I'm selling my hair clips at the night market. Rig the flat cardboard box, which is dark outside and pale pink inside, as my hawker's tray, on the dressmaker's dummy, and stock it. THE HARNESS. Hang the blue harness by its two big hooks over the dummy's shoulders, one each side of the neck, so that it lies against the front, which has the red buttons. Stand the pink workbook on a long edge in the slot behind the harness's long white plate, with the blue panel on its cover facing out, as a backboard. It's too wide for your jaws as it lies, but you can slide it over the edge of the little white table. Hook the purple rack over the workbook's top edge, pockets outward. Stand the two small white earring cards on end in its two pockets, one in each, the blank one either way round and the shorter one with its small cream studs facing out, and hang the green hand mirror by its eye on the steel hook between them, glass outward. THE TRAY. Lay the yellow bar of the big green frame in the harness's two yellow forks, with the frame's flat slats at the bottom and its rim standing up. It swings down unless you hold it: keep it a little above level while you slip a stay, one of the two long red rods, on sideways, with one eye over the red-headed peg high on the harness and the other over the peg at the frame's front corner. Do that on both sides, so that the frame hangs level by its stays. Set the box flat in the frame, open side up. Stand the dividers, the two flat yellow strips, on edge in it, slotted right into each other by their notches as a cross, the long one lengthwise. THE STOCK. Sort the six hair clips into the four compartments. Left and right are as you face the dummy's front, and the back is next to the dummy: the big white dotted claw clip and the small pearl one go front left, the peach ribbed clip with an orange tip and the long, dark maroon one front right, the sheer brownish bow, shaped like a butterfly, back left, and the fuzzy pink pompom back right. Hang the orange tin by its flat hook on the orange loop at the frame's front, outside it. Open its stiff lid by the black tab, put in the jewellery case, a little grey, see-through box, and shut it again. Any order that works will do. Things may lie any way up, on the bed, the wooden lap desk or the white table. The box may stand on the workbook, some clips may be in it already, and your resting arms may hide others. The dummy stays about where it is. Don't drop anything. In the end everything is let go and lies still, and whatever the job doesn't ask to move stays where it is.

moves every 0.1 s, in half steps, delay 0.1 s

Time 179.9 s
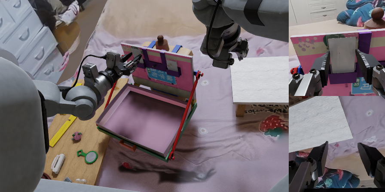C547 R546626389526586544414500552048e565535281 L464633422552520583585499447038e353566338

L497516503e492524502
L496518501e492528502
L496512501
L498504501
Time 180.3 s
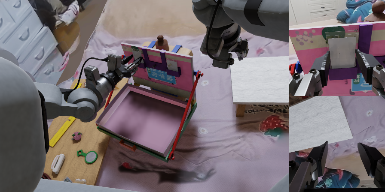C547 R546626389526586544414500552048e565535281 L464636422552520583585499447038e353569338

hold
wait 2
L499500502500500500514
L499500502500500500510
L498500501500500500508
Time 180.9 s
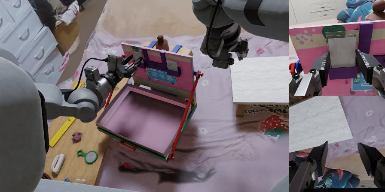C547 R546626389526586544414500552048e565535281 L464635422552520583585499447043e353569339

hold
hold
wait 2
L487494477
L474490454
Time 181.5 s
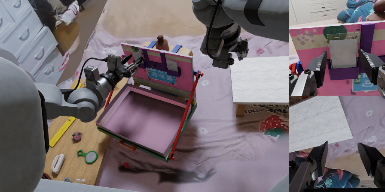C547 R546626389526586544414500552048e565535281 L463635422552519583585499447047e351569337

L460494443497508503500
L453500441496516507500
L463498467499510504500
L464506469498516507505e442506438
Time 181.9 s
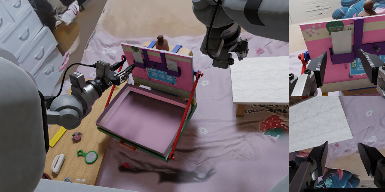C547 R546626389526586544414500552048e565535281 L454634411557522579581501442047e339568326

L455512459495528512505
L452508479496516507500
L454508480498518509506
L452516464498528513506
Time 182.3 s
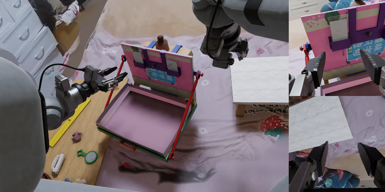C547 R546626389526586544414500552048e565535281 L449636403569528566568505427053e328570313

L449514484498514509500
L455514482498516507500
L452522464495526512500
L449518484497516509500
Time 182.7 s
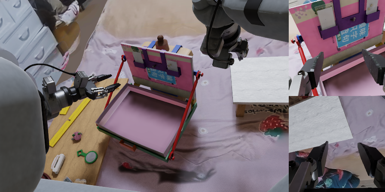C547 R546626389526586544414500552048e565535281 L439641396577536552553508416057e321574301

L456516484498516507508
L452528471497524511508
L451526483498516509505
L455526482498518509500
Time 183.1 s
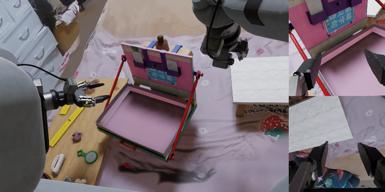C547 R546626389526586544414500552048e565535281 L430645391581542540540510409064e318578294

L454536470497524509500
L453532481497518509500
L453536481497518509507
L454538472499522511507
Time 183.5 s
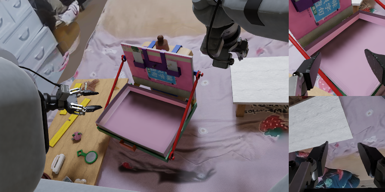C547 R546626389526586544414500552048e565535281 L423651384584547527525510404065e318579292

L453542476497520511505
L457542475497520509500
L453548474497522511500
L454550472495520512500
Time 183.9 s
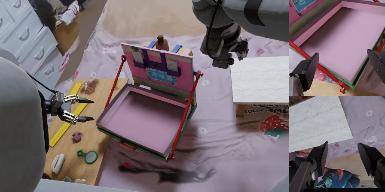C547 R546626389526586544414500552048e565535281 L414659377583554510506510401071e319577296

L455552474495520512500
L454554472497522509500
L452558472495522512500
L454560470495520512500
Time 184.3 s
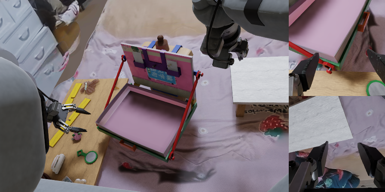C547 R546626389526586544414500552048e565535281 L407668372581559497491507401071e321574301

L456558471497520511500
L454560470495520512500
L470538482496512507500
L472538483498512507500
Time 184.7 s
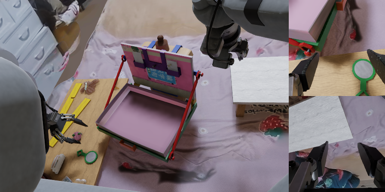C547 R546626389526586544414500552048e565535281 L398679366574565484476504403071e325574309

L471544479498516507500e508518521
L471544479496514507500e507522517
L478532488499510504500
L485522492499508504500
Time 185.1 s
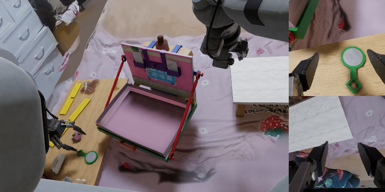C547 R546626389526586544414500552048e565535281 L393687362570568476466501406071e327576313

L490518495499506502500
L490516495499506502500e499516502
L488516493499506502500e495518497
L493512498
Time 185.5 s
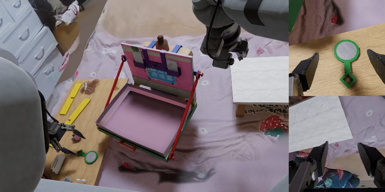C547 R546626389526586544414500552048e565535281 L391690360567569472462499408071e328578315

L493512498501504502500
L493512496
L493510498501504502500
L493510498
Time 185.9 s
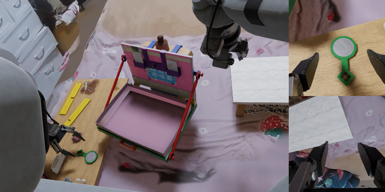C547 R546626389526586544414500552048e565535281 L389692359566569470459499409071e328579315

L498506499e496512495
Le494512493
hold
hold
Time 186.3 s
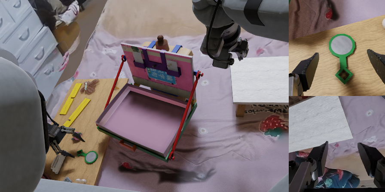C547 R546626389526586544414500552048e565535281 L389693359565570470459499409071e328581315

hold
hold
L512516492
L525532484499502502500
L531534478
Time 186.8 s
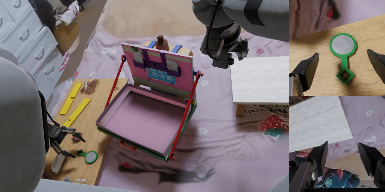C547 R546626389526586544414500552048e565535281 L390695359565570470459499409071e328581315

L530528481
L524526482e500520500
L526524484e498522499
L521516494
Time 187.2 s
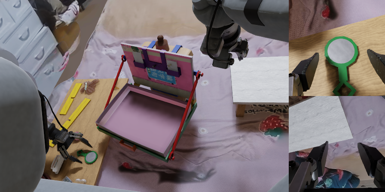C547 R546626389526586544414500552048e565535281 L395701355564571469458498409071e329584317

L510510497
L502506499502502499460
L501502502502500499460
L501500504500500500460
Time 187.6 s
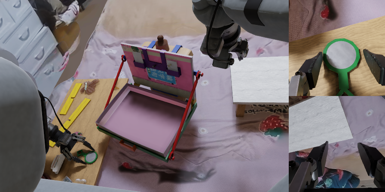C547 R546626389526586544414500552048e565535281 L397703354564570469458498409055e329585317

L502500501500500500460
L501500502500500500460
L501500502500500500460
L501476502
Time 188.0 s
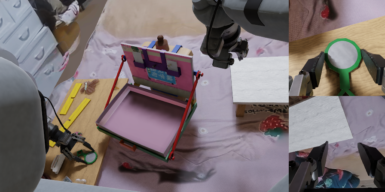C547 R546626389526586544414500552048e565535281 L397703354564570469457498410055e329585317

L501452502
L506440505e476490461
L507442504e478494463
L507464504
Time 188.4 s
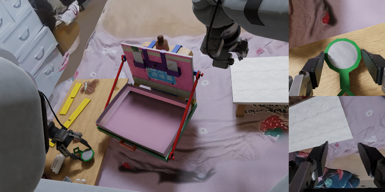C547 R546626389526586544414500552048e565535281 L396695354563571468458497409055e326583313

L505486503
L502496499
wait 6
L512482497506508500490
L523466493513514502490
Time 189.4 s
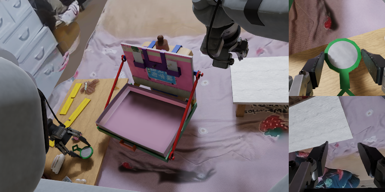C547 R546626389526586544414500552048e565535281 L397692354563571469457499410055e325583310

L541444496520522504490
L549434496525528505490
L554430501526532505490
L552434499525530505490
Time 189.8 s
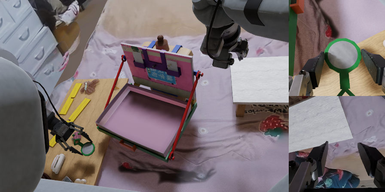C547 R546626389526586544414500552048e565535281 L405680354553579470440510420055e324579307

L553438503525530505490
L554442505525532505490
L553446509525532507490
L551448512527530507490
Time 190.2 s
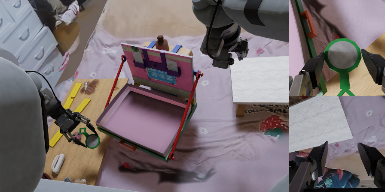C547 R546626389526586544414500552048e565535281 L414670355544585473426518435055e325575310

L553452516527530507490
L553456518525530507490e536452537
L554460521525530507490e542448542
L551464525525532507490
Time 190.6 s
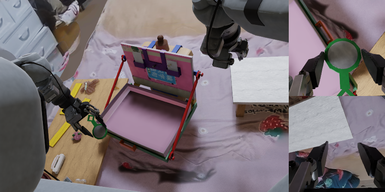C547 R546626389526586544414500552048e565535281 L425659359534593482412524459055e332567317

L552468526525530507490
L555468532525530507490
L558472533525530507490
L557474537525530505490
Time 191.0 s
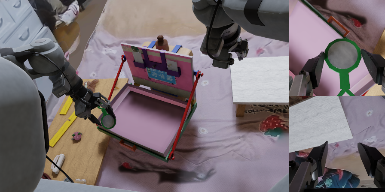C547 R546626389526586544414500552048e565535281 L435654364526596491405524481055e340560324

L556478542525530505490
L556480548525528507490
L558486548523528508490
L558490549523528506490
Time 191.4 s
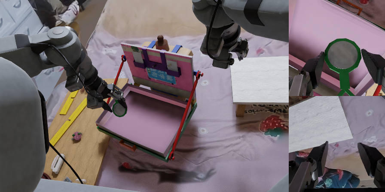C547 R546626389526586544414500552048e565535281 L446650373520598504402520506055e351555331

L536494531513518502490
L534496532514516504490
L545498547521522506490
L541498532514518504490
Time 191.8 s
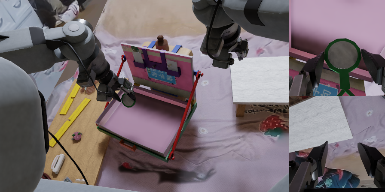C547 R546626389526586544414500552048e565535281 L454648381518597514404514523055e359553336

L537500533511516503490
L544502550518522505490
L540502538514518504490
L535504533511514503490e539490511
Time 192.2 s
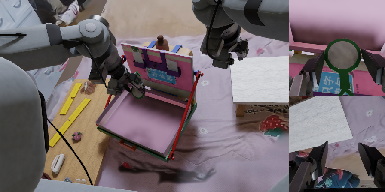C547 R546626389526586544414500552048e565535281 L463648389517596523408507538055e368552341

L533504540513514502490e538488510
L527506536512514505490
L519506530507510504490
L517508522504506501490
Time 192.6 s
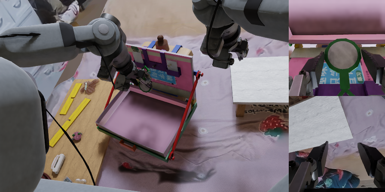C547 R546626389526586544414500552048e565535281 L469648396517594529412502548055e375551343

L514508519
L513508515e525486501
L511506516e527480498
L503504518503500503490
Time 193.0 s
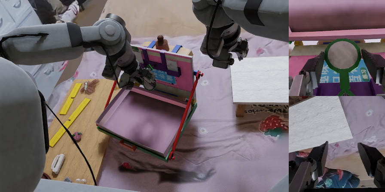C547 R546626389526586544414500552048e565535281 L472650399519594530413501550055e378551344

L503504518
L508506514
L505506511
L504504505e512488497
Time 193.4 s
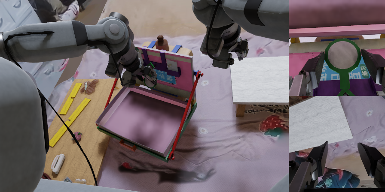C547 R546626389526586544414500552048e565535281 L473651402517594531413500550055e381550344

L501502504e509488495
L497500505
L497500503
L499500502
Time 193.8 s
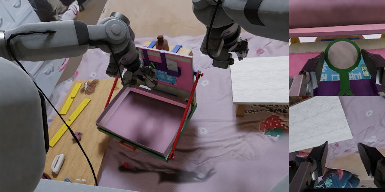C547 R546626389526586544414500552048e565535281 L474651402517594531413500550055e383549344

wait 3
L502508508500502500490
L503512512
L506516513
L508514512
L508516512501502498490e516492499
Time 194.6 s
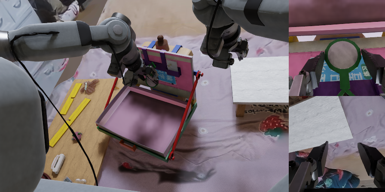C547 R546626389526586544414500552048e565535281 L475653404518593531414500550055e384550345

L506516513505502496490e510490497
L500512515512500497490
L507512508512500492490
L506512505512500492490
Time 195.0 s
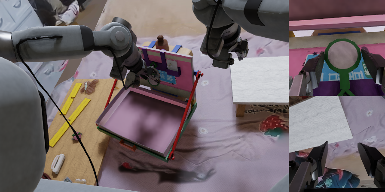C547 R546626389526586544414500552048e565535281 L477655408522590537414500551055e384549345

L506512505512500492490e491500498
L507510502512502492490e493500498
L504508505513502494490
L504508505512500492490
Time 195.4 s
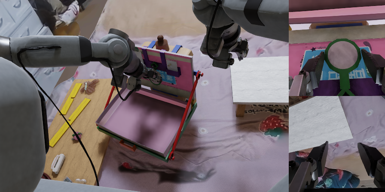C547 R546626389526586544414500552048e565535281 L478656410527585545414500551055e382550345

L505512503512500492490
L505514503512502492490
L505514503512502492490
L503514503512500492490
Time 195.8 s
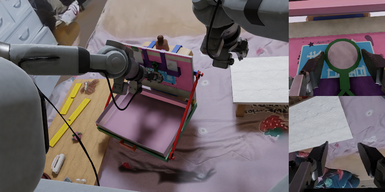C547 R546626389526586544414500552048e565535281 L479656412532578554414500551055e380553345

L505516503512500492490
L501514498505500496490
L496510495
hold
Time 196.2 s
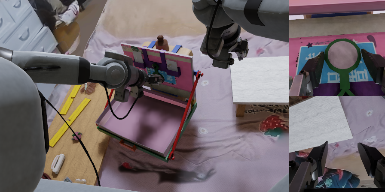C547 R546626389526586544414500552048e565535281 L480658413535573559414501551055e379555346

hold
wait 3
L500500500500500500514
L500500500500500500512
L500500500500500500510
